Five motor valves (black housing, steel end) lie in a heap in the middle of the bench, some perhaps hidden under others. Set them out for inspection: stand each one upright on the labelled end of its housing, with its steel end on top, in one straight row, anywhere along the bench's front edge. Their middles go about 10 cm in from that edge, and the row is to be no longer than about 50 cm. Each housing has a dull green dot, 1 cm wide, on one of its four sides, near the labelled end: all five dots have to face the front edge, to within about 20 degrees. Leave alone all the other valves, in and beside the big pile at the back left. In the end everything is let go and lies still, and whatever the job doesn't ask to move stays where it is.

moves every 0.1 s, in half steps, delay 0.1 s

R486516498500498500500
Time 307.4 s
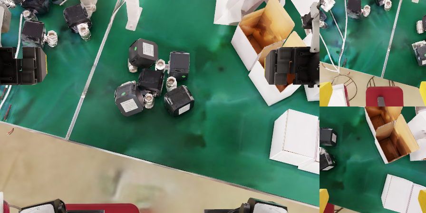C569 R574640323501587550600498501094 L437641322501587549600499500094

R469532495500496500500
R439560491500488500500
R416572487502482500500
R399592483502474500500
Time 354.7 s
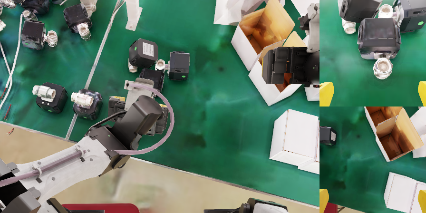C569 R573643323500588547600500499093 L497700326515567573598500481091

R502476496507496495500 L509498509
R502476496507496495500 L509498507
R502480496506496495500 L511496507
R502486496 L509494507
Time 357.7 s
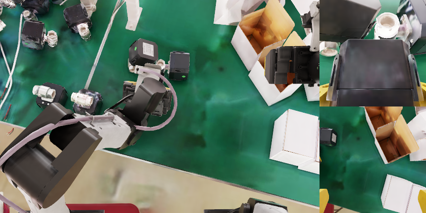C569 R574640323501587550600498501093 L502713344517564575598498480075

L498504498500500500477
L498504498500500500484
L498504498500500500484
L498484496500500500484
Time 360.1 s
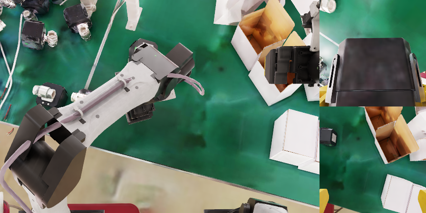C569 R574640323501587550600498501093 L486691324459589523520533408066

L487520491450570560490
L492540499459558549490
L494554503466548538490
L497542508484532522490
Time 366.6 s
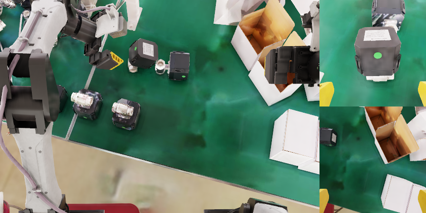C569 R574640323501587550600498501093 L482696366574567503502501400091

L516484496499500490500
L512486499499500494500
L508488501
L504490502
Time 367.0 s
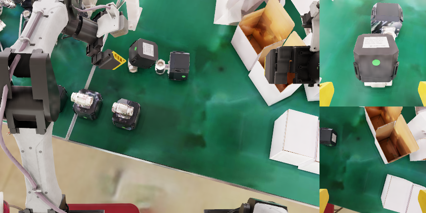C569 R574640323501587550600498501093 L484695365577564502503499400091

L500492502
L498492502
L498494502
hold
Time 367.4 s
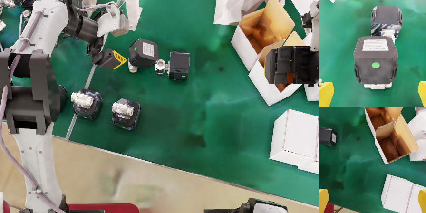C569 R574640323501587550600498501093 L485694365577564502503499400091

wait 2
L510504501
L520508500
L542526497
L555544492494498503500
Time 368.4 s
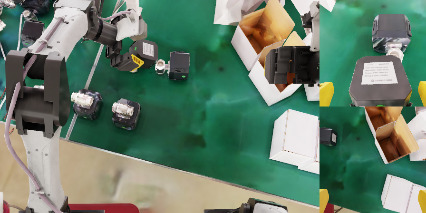C569 R574640323501587550600498501093 L497698367578563504501505400091

L513550492489494505500
L507550491487496506500
L503546492489496505492
L499544492489498505492
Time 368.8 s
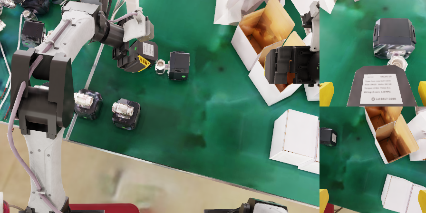C569 R574640323501587550600498501093 L500699367578562505503505400089

L497544490489498507488
L497544490489498507492
L495544491489498507489
L497544490489498505492
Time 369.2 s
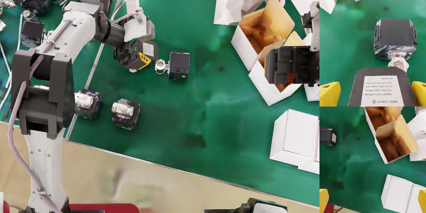C569 R574640323501587550600498501093 L501700367578563505503505400074

L495542493491498505473
L493540495491498505476
L494536497494498505484
L494536499494498505484
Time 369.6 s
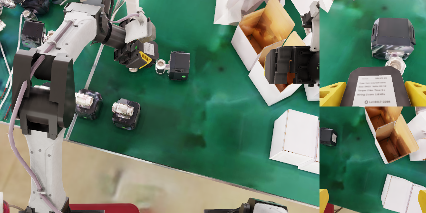C569 R574640323501587550600498501093 L501700366578563504503503400062

R481512488504500500465 L492506503498498504484
R463520478508500497465 L489476509502498504490
R425538460522504498484 L489450507500496502490
R404548450536510498500 L491424509500496502490
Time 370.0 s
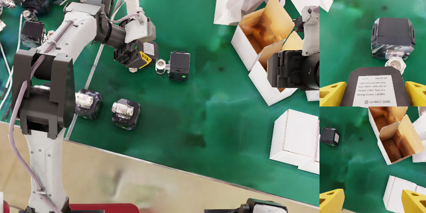C569 R569641322501585553600497504059 L501700366577564504504502400062

R388560438552516514500 L503396508479478492490
R395566439562526529500 L513372511460458482490
R401570443561530556500 L522380498439442477490
R408572450557532576500 L530388481425436474490
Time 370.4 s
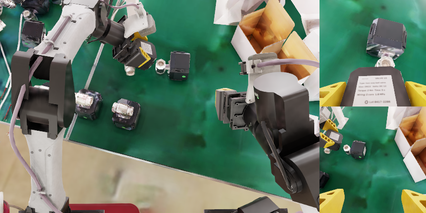C569 R543649312488561578599504512059 L500696364574567500517482403062

R426568472543532580500 L537386468418434473490
R439568491529532575500 L543382457416434471490
R467560526512528553500 L547380456416434471490
R483560548504520534500 L545380457414434471490
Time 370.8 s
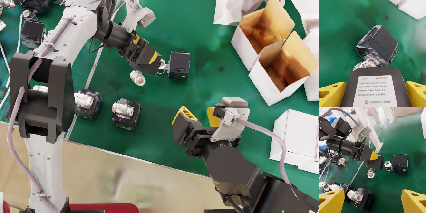C569 R524657308471529591588545514059 L503693360576564498546443432062

R494554555497514512500 L543384457410436472490
R491554547494504499500 L543388455406438472490
R489530525494496497500 L545388453407440474490
R491512511498494498500 L545388449407442474490
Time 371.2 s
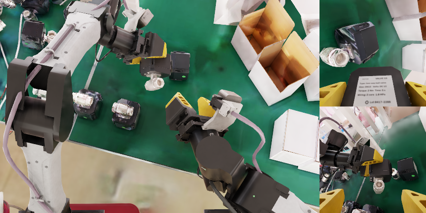C569 R523661316477524594583555507059 L508689354580560496559421484062

R494506501 L545390451417448475490
L543394451423456477490
L537404456439468481490
L532412462456476481490
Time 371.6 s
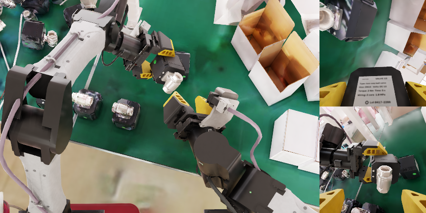C569 R522663317475525593583555508059 L513686348582556494555424535062

L523416475478486480490
L516414482492494481490
R502504500 L513412487502500480490
R502506500 L513412488508502481490
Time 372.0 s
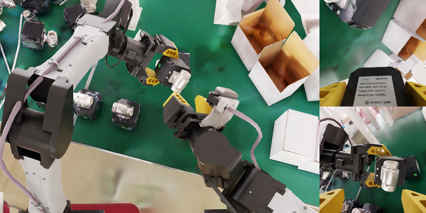C569 R521662317475525593583555508059 L515686346583556493550432554062

R502506500 L513412488510504481490
R502506500 L513412488512504481490
R500504500 L513420488512504481490
L511440491508504485490
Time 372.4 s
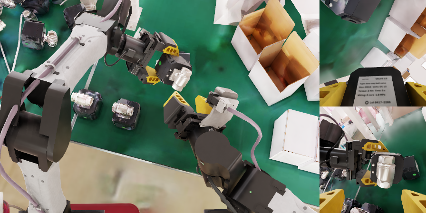C569 R522663317475525593584554508059 L515681345585553494548430553062

L507468493503504490490
L504494498
hold
L500504502
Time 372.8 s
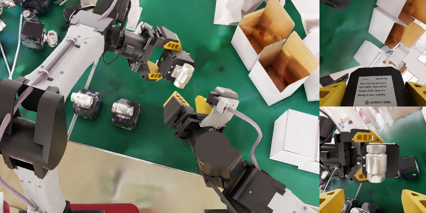C569 R522663317475525593584554508059 L517674344588548494544426550062

L498506504
L498506504
L498506504
L498506504
L498504504
L498504504
L498504504
L500504504
L500504504
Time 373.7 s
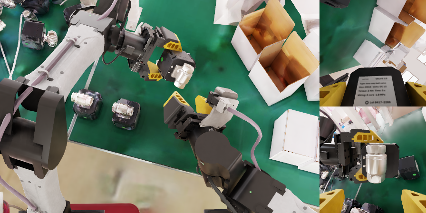C569 R522663317475525593584554508059 L517674344588548494544426551062

L494508505492494501490
L491510507484490500490
L488518503466482498490
L488524499449476494490
L481532494429468492490
L474542485415464492490
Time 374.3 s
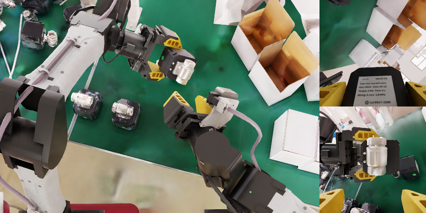C569 R522663317475525593584554508059 L517674345589546494539431561062

R495482494500506498500 L476540483415466494490
R491466491502510496500 L480534482419470493490
R489446491505522491500 L484526486435476493490
R489428495511532489500 L484522486447482494490
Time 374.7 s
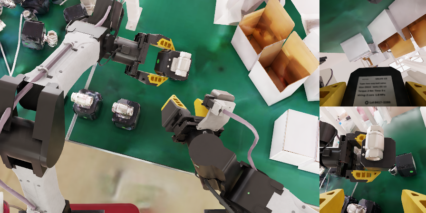C569 R520663316477528593587550507059 L514679344591541493526456586062

R500448516511534491500 L488520485461488496490
R512468537511530495500 L494518487475494497490
R515486543508522499500 L497516488484496498490
R510490539504512500500 L495516489486498498490
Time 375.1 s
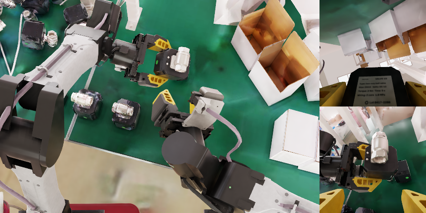C569 R518660318490526596590543498059 L514679343592538493520469593062

R505490526502506498500 L495516489488498499490
R500486514 L495516489490498499490
R497482506 L495516489490498499490
R496480504 L495518489490498499490
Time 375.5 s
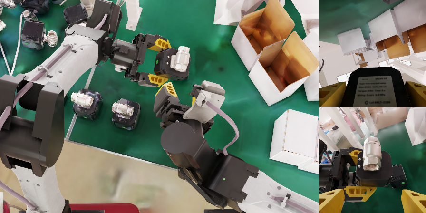C569 R520662321495526596591542493059 L514680343592538492520470593062

R496480504 L495512493492500499490
R496480504 L496504496
R494480505
R496484502
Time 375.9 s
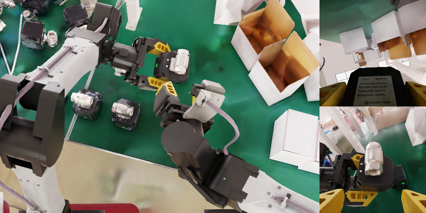C569 R520661322495526596591542494059 L513681341592537491520473594062

R498490502
hold
hold
hold
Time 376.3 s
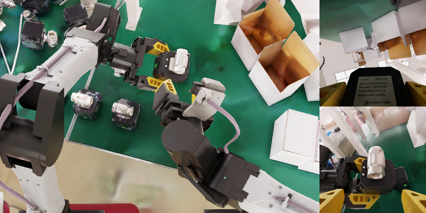C569 R519659322494525597590542494059 L513681341593537491519475595062

hold
hold
R502504514500500502500
R505510526501500506500
R503518548501500508500
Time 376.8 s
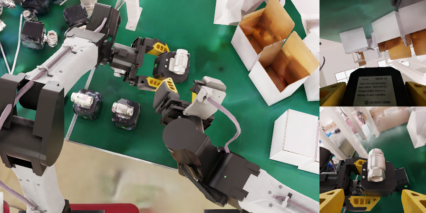C569 R520658323495524597590544494059 L513681341593537491519474595062

R497532563499498506500
R493542561496496498500
R488544556493492495500
R489530542495492494500
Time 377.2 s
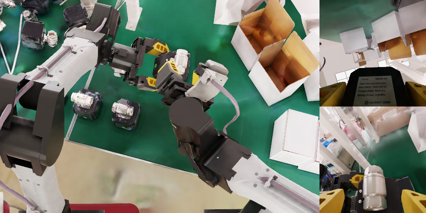C569 R521661334496522597587549492059 L513681341593537491520474595062

R488520534498494496500
R487508526500494500500
R490506521
R493506511498496500492
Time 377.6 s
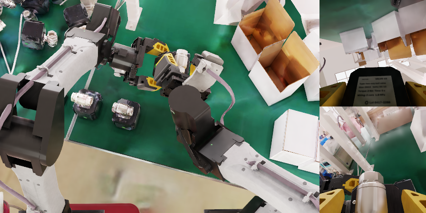C569 R520664340495524597588548493059 L513681341593537491520474595062

R494504505498496498492
R494502503500498500489
R496504502500498498492
R498506502498500498488
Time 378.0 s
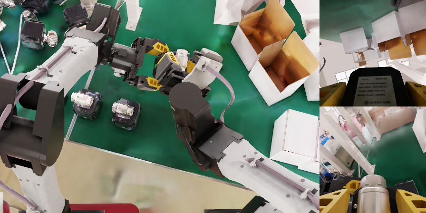C569 R519664341494524597588548494046 L513681341593537491520474595062

R498504502500500500492
R498504502500500500473
R500504502500500500476
R500504500500498500485
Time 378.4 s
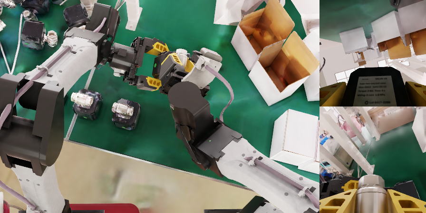C569 R519664341494524597588548493029 L513681341593537491519474595062

R498504500500498500485
R500504500500498500485 L502500500500500502526
L502500500500500502526
L502502502500500502517
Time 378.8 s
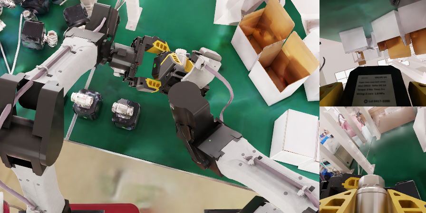C569 R519665342493524597588547494029 L513681341593536491519474595078

R504498498 L498506502
R507494491 L483502508
R509494487 L465498512
R507494491 L432486520506498503500
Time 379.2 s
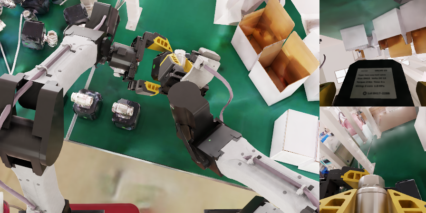C569 R519665342493525597588547495029 L512679341593536489520477595086

R504492496 L402480523508498501500
R500502480497494492490 L377460520537506510507
R494516462494486485490 L365446517569514520507
R488524449488466469490 L372446506603528539500
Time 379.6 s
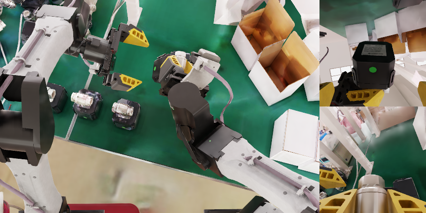C569 R519667341493527596590544494029 L496673342592538491518481597091

R480522444485450459490 L380456493619538559500
R468506447487432453490 L386450475621546575500
R456494451491418453490 L382440469618548585500
R452494451495406454490 L369440464610546596500
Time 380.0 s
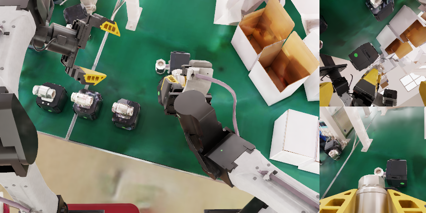C569 R518674332478543588596523513029 L478663341580560504540442571093

R444490450497396460490 L359446462600544603500
R438488447503388472490 L351442450587542613500
R435490443506382481490 L345436443578542618500
R436510437509378495490 L352438436559536616500
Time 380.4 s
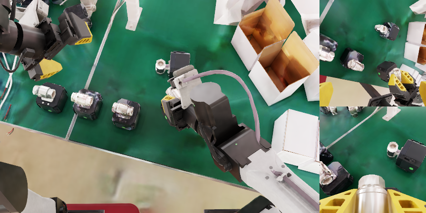C569 R515682324454560565584506554029 L460651335549582530578443527093

R440534432511374507490 L360440433547530611500
R447548444514392515490 L385456445529522593500
R454556453519410522490 L406468452519514576500
R465546460514438521490 L436490469506508552500
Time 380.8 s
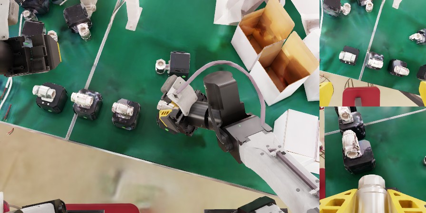C569 R510690320428560536547503588029 L443641325515586548598482503093

R476540464506460515490 L457502479500502532500
R483516472503476512490 L470508487496498521500
R487502477499484508490 L477510489498496514500
R492498479497488506490 L479508490497496512500
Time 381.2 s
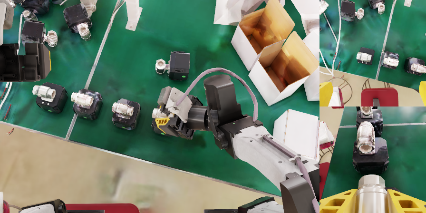C569 R507696318420554527531499595029 L439640323505586550600495499093

R492498483495490507490 L481508490497496510500
R492498483495492507490 L481508490497496510500
R494498485495492507490 L483508490497496508500
R494500487494494505490 L485508490497496508500
